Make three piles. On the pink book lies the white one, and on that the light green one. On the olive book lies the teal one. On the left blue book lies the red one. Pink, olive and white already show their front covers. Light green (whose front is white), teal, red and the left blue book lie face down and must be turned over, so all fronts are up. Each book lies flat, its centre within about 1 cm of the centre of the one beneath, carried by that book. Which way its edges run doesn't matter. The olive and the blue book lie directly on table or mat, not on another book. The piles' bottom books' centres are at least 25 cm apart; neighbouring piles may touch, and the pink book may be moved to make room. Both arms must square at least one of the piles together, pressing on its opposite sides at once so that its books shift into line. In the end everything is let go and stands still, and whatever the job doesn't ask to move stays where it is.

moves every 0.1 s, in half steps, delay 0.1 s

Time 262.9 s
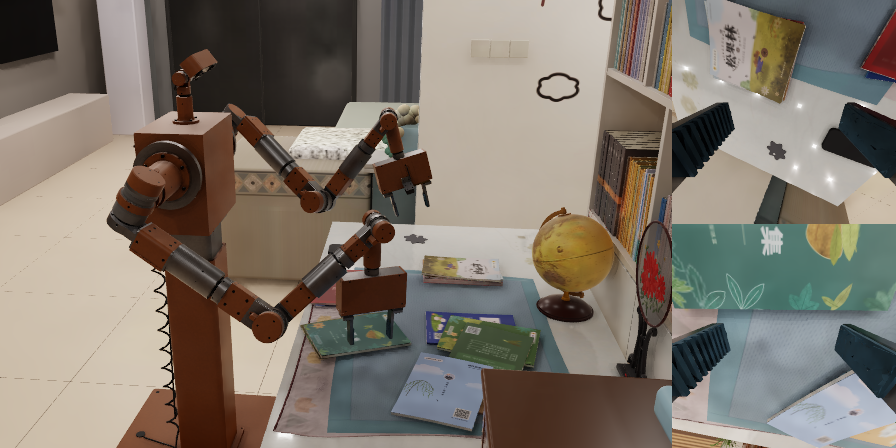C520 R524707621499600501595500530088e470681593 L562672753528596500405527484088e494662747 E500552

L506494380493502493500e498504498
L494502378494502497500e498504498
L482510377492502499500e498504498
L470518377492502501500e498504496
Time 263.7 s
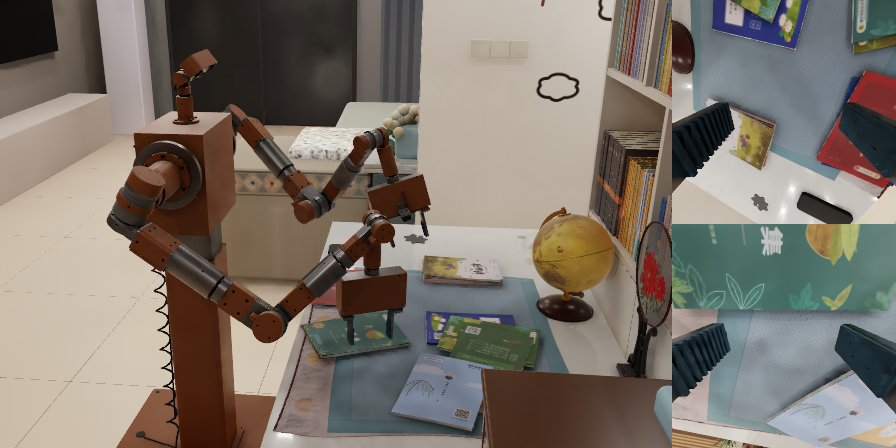C520 R524707621499600501595500530088e470681593 L552678700527595488405525482088e493664746 E500552

L422548416500498514500e495502494
L418552431502496514500e495504494
L419554443504494514500e496504496
L420554453506494515500e495502494
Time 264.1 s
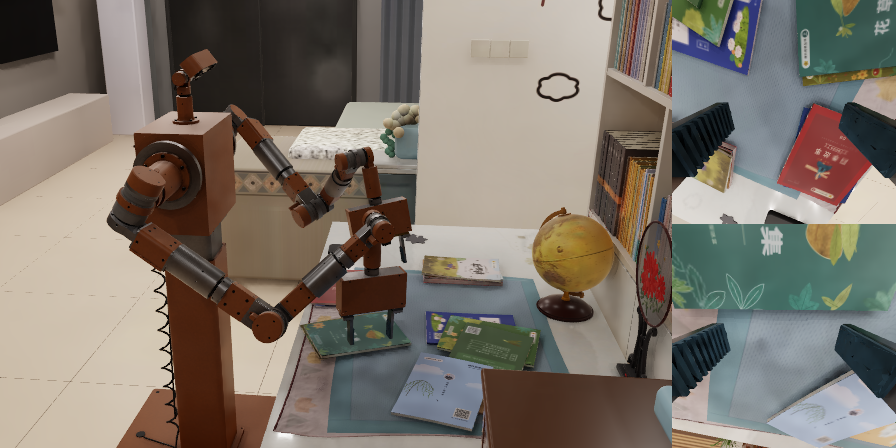C520 R524707621499600501595500530088e470681593 L535689683517598489403515479088e492664744 E500552

L421552463506492515500e495502494
L426548472508492513500e496504496
L433544481507492511500e496502496
L442540487507492509500e496504498
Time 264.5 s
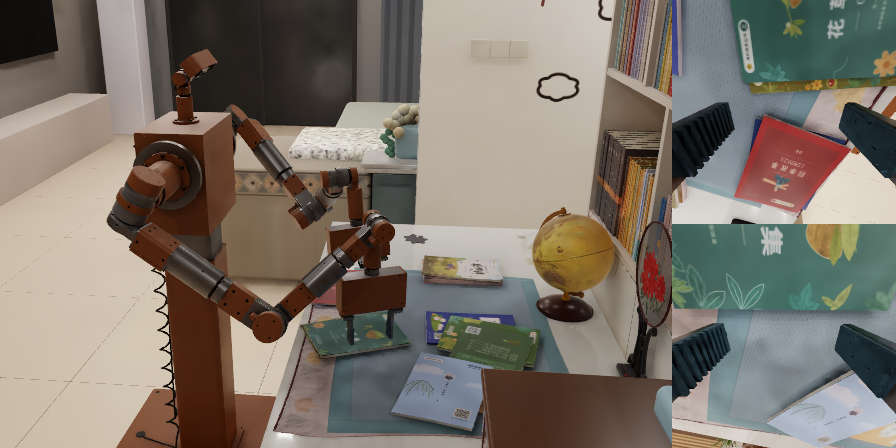C520 R524707621499600501595500530088e470681593 L518700675507600494404505474088e492665743 E500552

L451534492507494507500e498502496
L461526496505496506500e498502498
L472518499505496506500e498500498
L486510500e500498496
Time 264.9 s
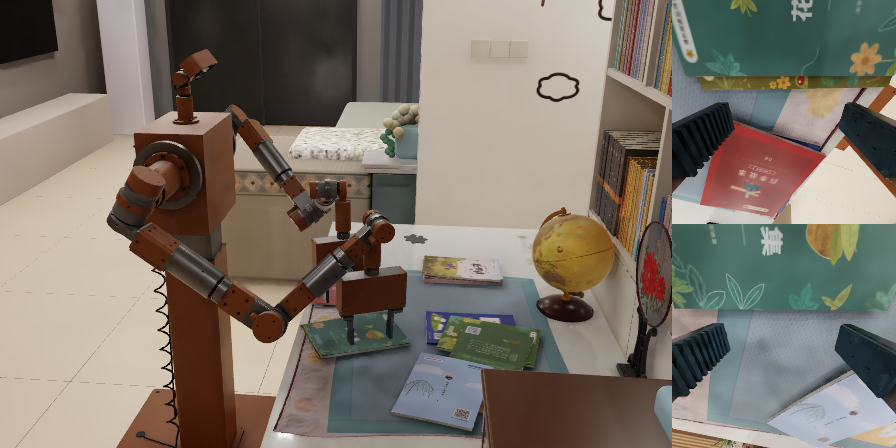C520 R524707621499600501595500530088e470681593 L508706673501600498405501470088e491665743 E500552

L496504498e500500498
hold
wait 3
R500512500 L500512500
R500522500 L498524502
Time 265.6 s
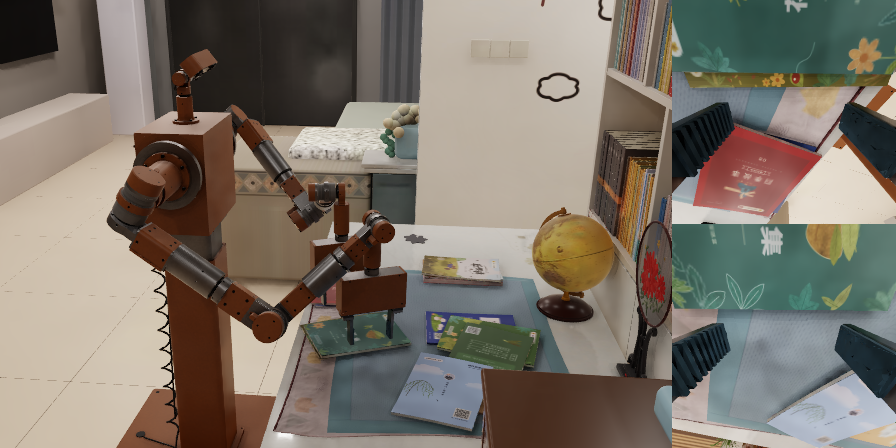C520 R524708621500600501595500530088e469681593 L507708673500600499405500469088e490666743 E500552

R500526498 L498526502e475530495
R500526498 L498526504e471532491
R500522498 L494524501
R500520498 L498522500
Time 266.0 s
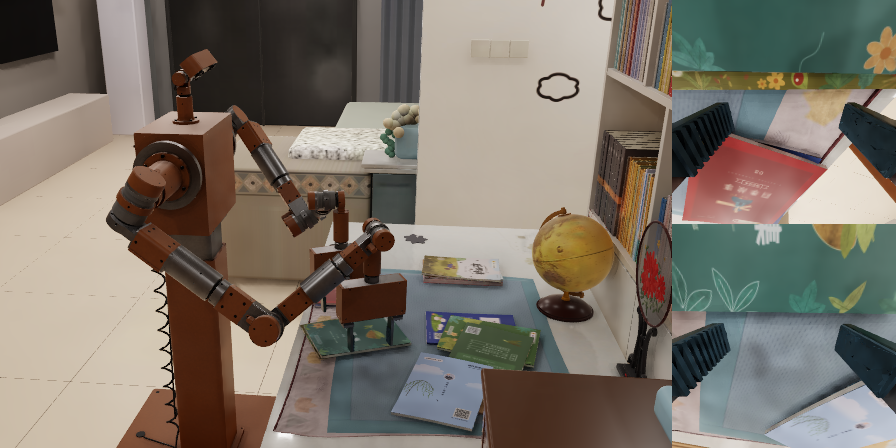C520 R524713621500600501595500530088e467683593 L507713673500600499405500469088e487671742 E500552

R500520500 L498520502
R500516500 L498516504e475522493
R500510498 L500510502e472520487
R500510498 L496510496
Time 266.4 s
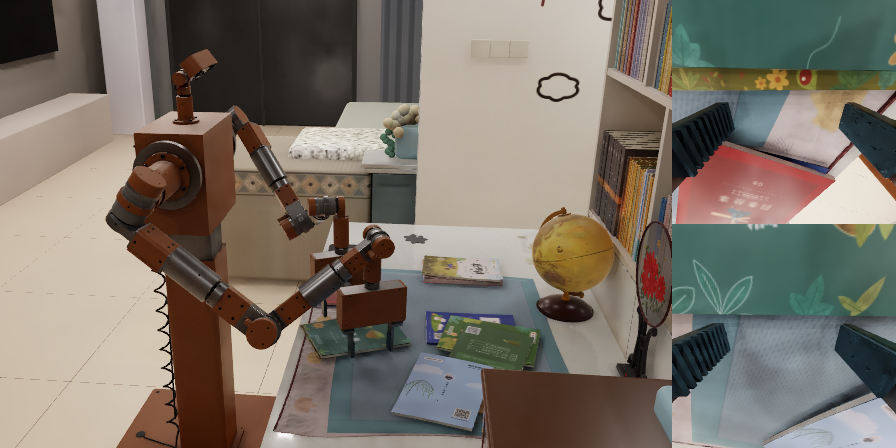C520 R524716621499600501595500530088e466685593 L507717674501600499405501469088e484674742 E500552

R500512500 L498512500
R500512500e493508511 L500512502
R498506504e496506515 L502506496e485506490
R497500510 L503502492e484504484
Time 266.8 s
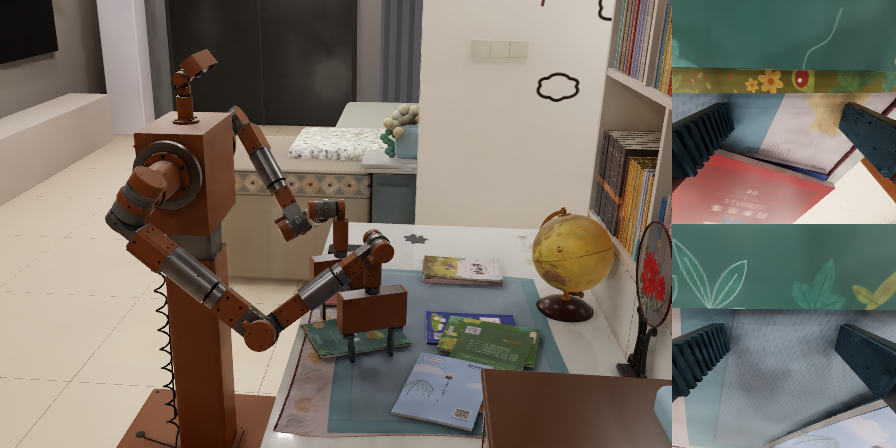C520 R524719620499600500595501530088e465686593 L507719674501600499405500469088e482675741 E500552

R497500508 L499500490
R497500506 L501500494
R497500506 L503500494
R497500508 L503500494
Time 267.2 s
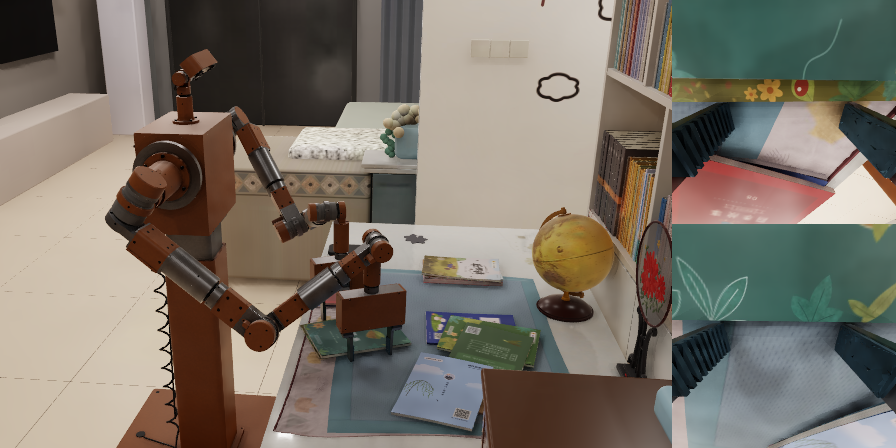C520 R524719622499600501595500530088e465687594 L507719672500600500405500469088e480676739 E500552

R499500506 L501500494
R498500504 L502500496e491502489
R499500506 L503500494e489500489
R499500508 L501500492
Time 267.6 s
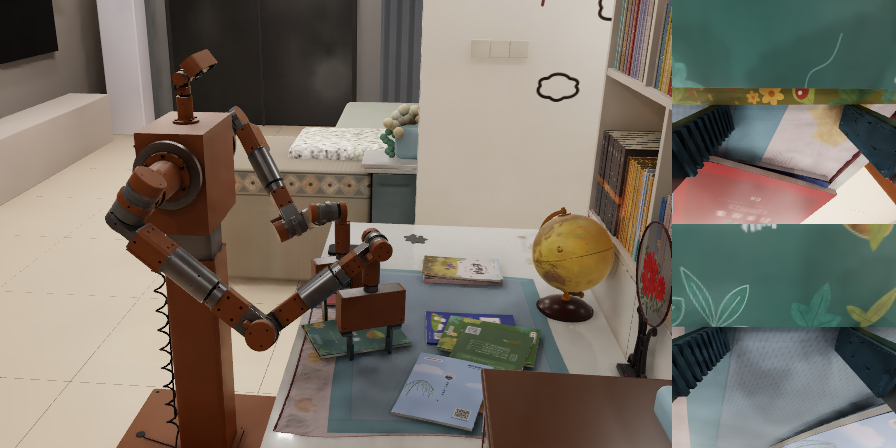C520 R524719623500600500595500530088e465687595 L508719671501600500405500469088e480675738 E500552

R499500506 L501500494
R497500506 L501500494
R497500506 L501500494
R497502508 L501500492
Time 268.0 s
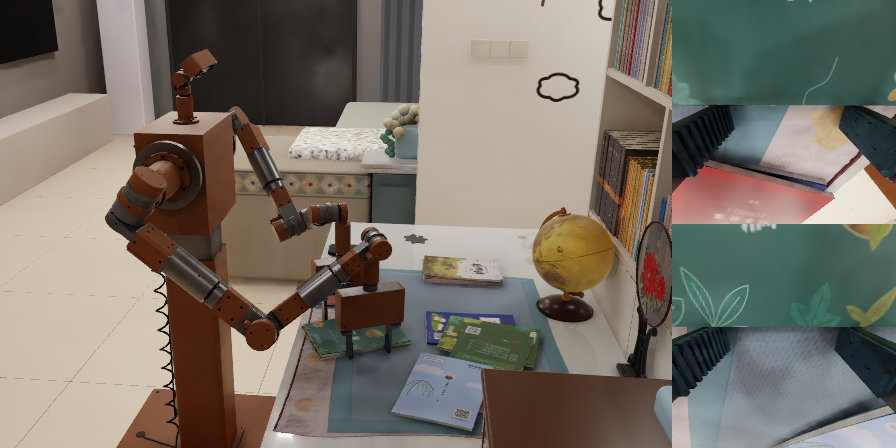C520 R523719624500600500595500530088e465687596 L508719670500600500405500469088e479674737 E500552

R499500506 L501498494
L502498496
L502500496
hold
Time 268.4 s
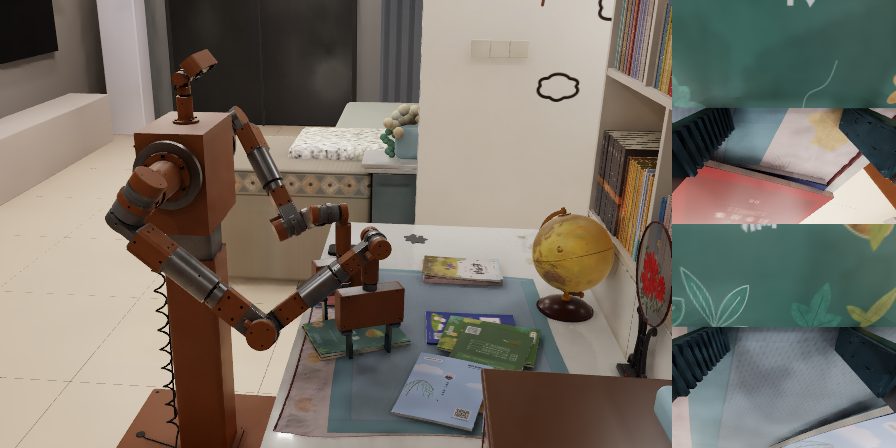C520 R523719624500600500595500530088e465687596 L508719670500600501405500469088e479674736 E500552

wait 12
R502500496 L498500502
R503500490 L497498508
R503500490 L495498513
R505498487 L496500515
